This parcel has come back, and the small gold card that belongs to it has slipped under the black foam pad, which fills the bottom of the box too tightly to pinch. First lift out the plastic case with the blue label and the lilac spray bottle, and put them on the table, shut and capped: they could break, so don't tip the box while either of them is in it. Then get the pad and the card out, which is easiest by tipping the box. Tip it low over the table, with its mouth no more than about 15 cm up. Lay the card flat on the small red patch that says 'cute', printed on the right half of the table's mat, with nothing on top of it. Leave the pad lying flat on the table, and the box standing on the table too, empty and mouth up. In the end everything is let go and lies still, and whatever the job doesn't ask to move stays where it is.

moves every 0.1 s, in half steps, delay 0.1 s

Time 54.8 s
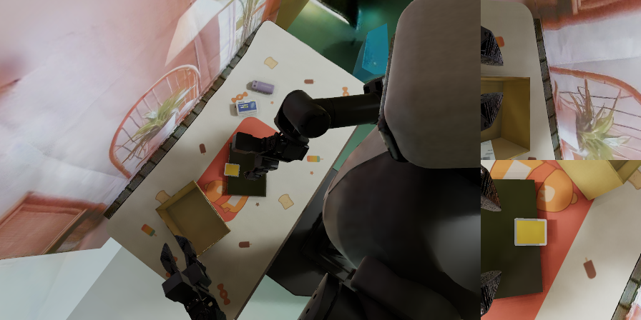C576 R502738307460591505513500599066e601662328 L448715247450554567579497561029e489608162

R497504487
R495502488
R495500491
R496500495
hold
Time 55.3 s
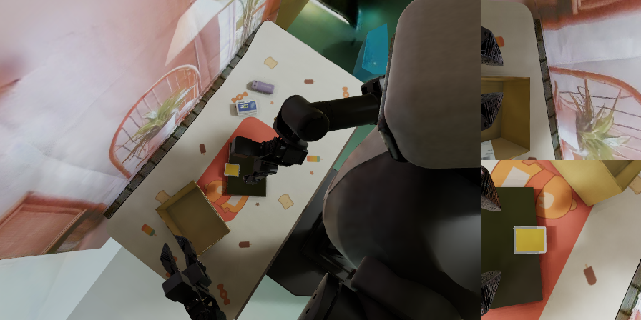C576 R502739304460591505513500599066e600662328 L448715247450554567579497561029e489608162

hold
hold
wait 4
R480522504499500496490
R463542505500500490490
R458544506500500490492
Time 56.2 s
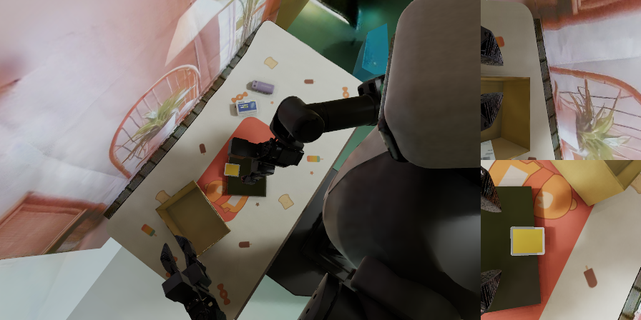C576 R499742304462592505513500599062e596662328 L448715247450554567579497561029e489608162

R471528503
R483526504
R486530501e474492519
R490528500e474492522
R496524508
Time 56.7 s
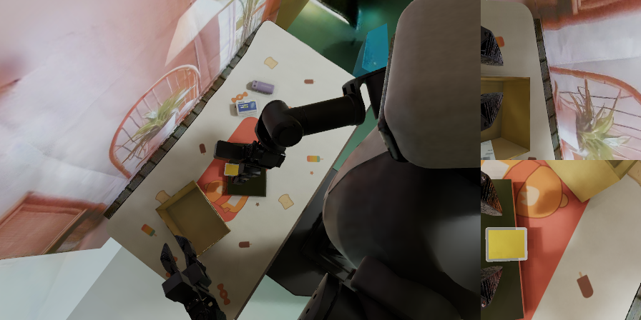C576 R492749304464593504513501599057e586661328 L448715247450554567579497561029e489608162

R497520505500500497500
R497516503
R492512499
R494514499e483494514
R496514498e483492517
